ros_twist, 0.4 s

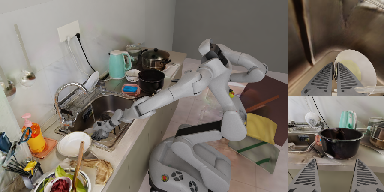R 278 -255 75, 92 2 -38, 3 -100 1, 119. L 679 368 -140, 65 26 -71, 60 -76 26, 13. Camera -83 1236 1000, 31 -77 -56, -93 -37 0

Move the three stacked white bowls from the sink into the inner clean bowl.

right_twist: {linear: {x: 0.000, y: 0.000, z: 0.000}, angular: {x: 0.00, y: 0.00, z: 0.00}}
right_gripper: {position: 0.119}
left_twist: {linear: {x: -0.023, y: -0.038, z: 0.080}, angular: {x: 0.00, y: 0.01, z: 0.16}}
left_gripper: {position: 0.000}
